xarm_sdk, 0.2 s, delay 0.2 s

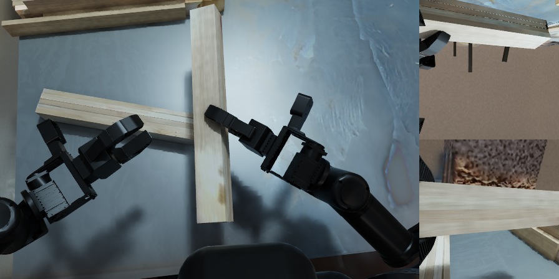R 424 -14 200, 64 72 -29, -3 -35 -94, 54. L 387 114 298, 50 -87 0, 0 0 100, 94. Camera 145 28 1012, 26 -3 -96, -12 -99 0
right.set_servo_cartesian([424.4, -13.9, 199.9, -106.9, -11.6, -38.2])
right.set_gripper_position(487)
left.set_servo_cartesian([387.0, 113.7, 297.8, 89.9, 0.4, 29.8])
left.set_gripper_position(850)

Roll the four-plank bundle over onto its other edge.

right.set_servo_cartesian([425.4, -33.7, 181.9, -114.7, -16.6, -36.9])
right.set_gripper_position(113)
left.set_servo_cartesian([386.9, 113.8, 297.8, 89.9, 0.4, 29.8])
left.set_gripper_position(847)
